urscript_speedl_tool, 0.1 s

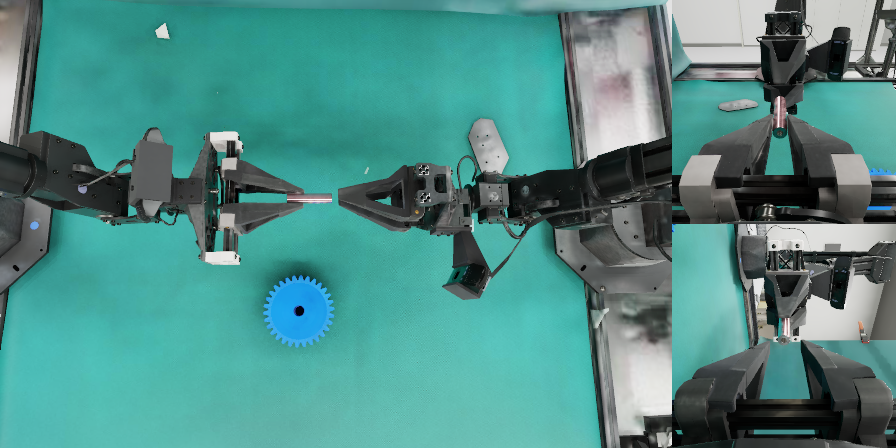R 46 531 129, -100 -1 -1, 1 -100 0, 27. L -28 532 130, 100 0 1, 1 0 -100, 11. Camera 691, 5 98 18, 100 -5 0

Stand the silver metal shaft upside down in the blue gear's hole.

speedl(in_tool([0.000, -0.004, 0.031, 0.00, 0.00, 0.00]), a=5) # right
rq_move(155) # right
speedl(in_tool([0.004, 0.000, 0.004, 0.00, 0.00, 0.00]), a=5) # left
rq_move(255) # left
